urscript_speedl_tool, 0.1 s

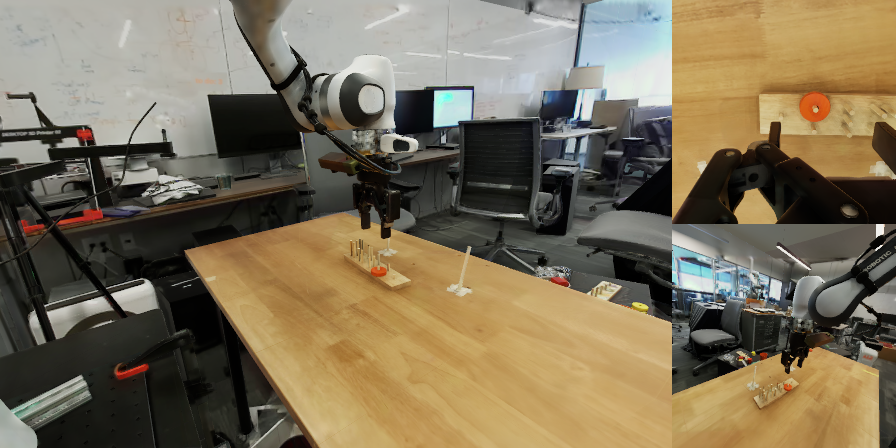R 73 240 691, -1 100 -1, -47 1 88, 69. Camera 360, -2 30 95, 100 6 0

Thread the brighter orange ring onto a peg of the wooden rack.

halt
